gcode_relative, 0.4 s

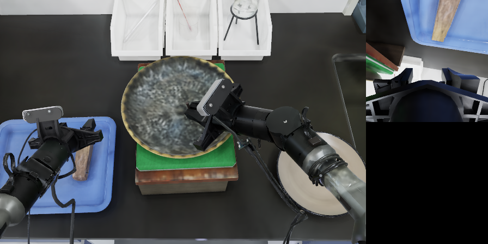R 383 -12 218, 47 73 -50, -85 52 -4, 5. L 382 263 152, 80 -7 -60, -4 99 -16, 54. Camera -1 -1 869, 48 2 -88, 0 -100 -2

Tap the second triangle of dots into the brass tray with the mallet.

T1 G91 G1 X0.0 Y0.0 Z0.0 A0.0 B0.0 C0.0 S0.0
T2 G91 G1 X-20.4 Y12.2 Z-47.9 A3.5 B16.1 C-1.3 S66.3
